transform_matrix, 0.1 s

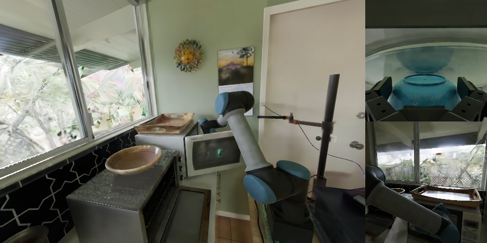R 623 -320 98, 82 4 -57, -5 100 0, 85. Camera 228 660 597, 37 -90 -22, -93 -37 -7
matrix: -0.574 -0.053 0.817 0.623 -0.029 0.999 0.045 -0.320 -0.818 0.002 -0.575 0.098; gripper: 0.085

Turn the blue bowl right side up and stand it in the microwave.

matrix: -0.572 -0.053 0.818 0.608 -0.032 0.999 0.043 -0.322 -0.819 -0.002 -0.573 0.101
